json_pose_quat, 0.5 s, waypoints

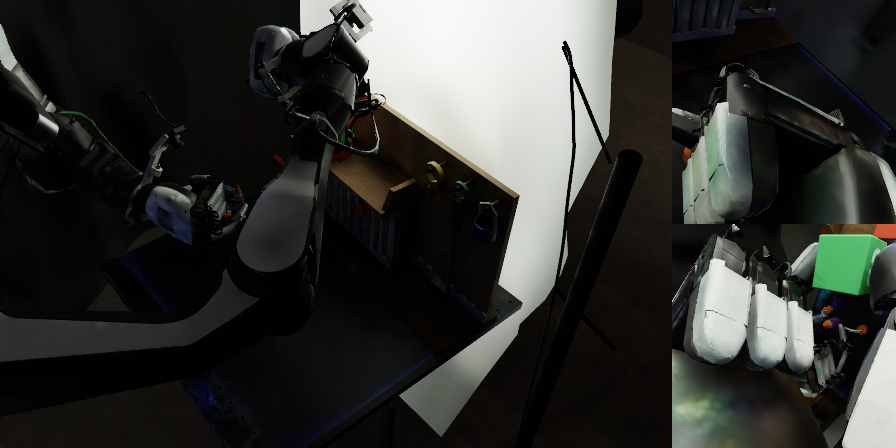R 563 66 293, 42 9 -90, 19 -98 -1, 28, tips 37 98 65, 38 43 71, 24 73 2, 39 70 -12, 51 69 -27. L 446 148 89, 90 -4 -43, -6 -100 -3, 17, tips 12 -96 85, 10 -53 86, 14 -77 23, 30 -77 13, 48 -76 3. Camera 55 -595 775, 47 58 -67, 77 -63 0
{"right": {"position": [0.563, 0.066, 0.293], "rotation": [0.025, -0.971, -0.092, -0.220], "gripper": 0.028, "thumb": [0.037, 0.098, 0.065], "index": [0.038, 0.043, 0.071], "middle": [0.024, 0.073, 0.002], "ring": [0.039, 0.070, -0.012], "little": [0.051, 0.069, -0.027]}, "left": {"position": [0.446, 0.148, 0.089], "rotation": [0.001, 0.846, -0.033, 0.532], "gripper": 0.017, "thumb": [0.012, -0.096, 0.085], "index": [0.010, -0.053, 0.086], "middle": [0.014, -0.077, 0.023], "ring": [0.030, -0.077, 0.013], "little": [0.048, -0.076, 0.003]}}

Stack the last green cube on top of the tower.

{"right": {"position": [0.589, 0.064, 0.284], "rotation": [0.021, -0.972, -0.091, -0.214], "gripper": 0.000}, "left": {"position": [0.446, 0.147, 0.090], "rotation": [0.005, 0.846, -0.031, 0.532], "gripper": 0.000, "index": [0.010, -0.052, 0.086]}}
